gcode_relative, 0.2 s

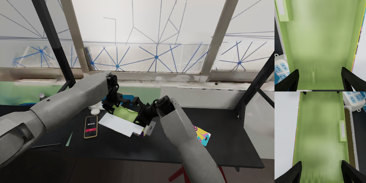R 622 63 163, 28 60 -75, 91 -42 0, 60. L 686 198 164, 0 -1 -100, -90 43 -1, 63. Base. Camera 155 59 747, 76 1 -64, 0 -100 -1

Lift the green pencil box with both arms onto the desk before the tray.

T1 G91 G1 X-10.3 Y8.4 Z-0.7 A0.4 B-0.8 C-0.1 S72.9
T2 G91 G1 X-10.1 Y8.2 Z1.1 A0.1 B-0.5 C-0.1 S72.6
